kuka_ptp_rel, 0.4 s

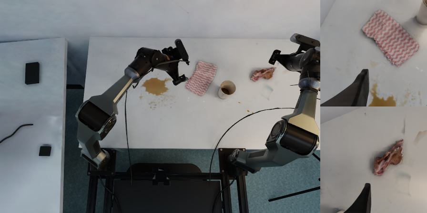R joints -24 93 -84 2 57 -6, 383 -453 240, 45 -18 -87, -37 -93 0, 100. L joints -34 106 -92 -26 50 45, 362 -34 211, 25 -56 -79, -93 -38 -2, 100. Camera -40 44 964, 30 0 -96, 3 -100 1

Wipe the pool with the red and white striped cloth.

R: PTP_REL {A1 0.12, A2 0.09, A3 -0.04, A4 -0.07, A5 -0.04, A6 0.14}
L: PTP_REL {A1 -2.35, A2 5.53, A3 -4.74, A4 -1.97, A5 1.50, A6 3.24}
